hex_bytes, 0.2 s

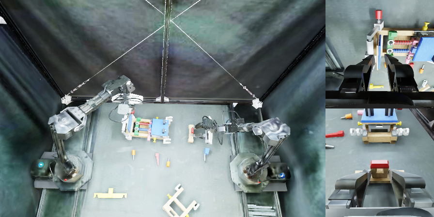R 207 1186 431, -87 49 8, 10 0 100, 30. L -145 1071 508, -1 97 -24, 100 -1 -8, 18. Camera 1236, 3 90 44, 100 -3 0

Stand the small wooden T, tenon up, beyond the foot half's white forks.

7F57FF7F97FE7F67FFBE0800800800800800800B60
